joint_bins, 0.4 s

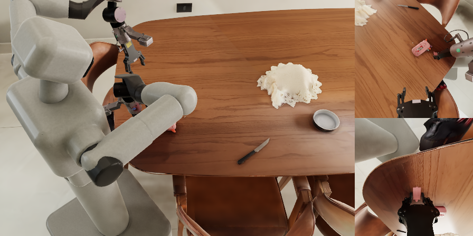R joints 87 -8 -121 -90 20 49 52, 286 68 14, 12 -11 -99, 68 73 0, 32. L joints -112 67 126 -100 -44 32 -54, 404 264 157, 8 -33 -94, -97 -25 0, 70. Camera -85 -644 1162, 37 46 -81, 78 -62 0

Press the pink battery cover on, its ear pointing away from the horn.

128 129 131 127 124 129 132 119 128 128 128 128 128 128 128 255
